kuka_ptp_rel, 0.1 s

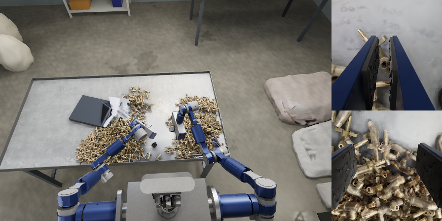R joints -45 109 80 -64 -3 109 -81, 480 -86 91, 1 6 -100, 98 18 2, 56. L joints -123 -96 143 -82 -15 85 -15, 536 90 46, 32 -22 -92, -65 -76 -4, 8. Camera -92 12 1286, 54 -3 -84, -6 -100 0

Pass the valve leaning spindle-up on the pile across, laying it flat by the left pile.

R: PTP_REL {A1 -0.20, A2 -0.04, A3 -0.04, A4 0.17, A5 -0.01, A6 -0.38, A7 0.00}
R: GRIP(56.4)
L: GRIP(0.0)
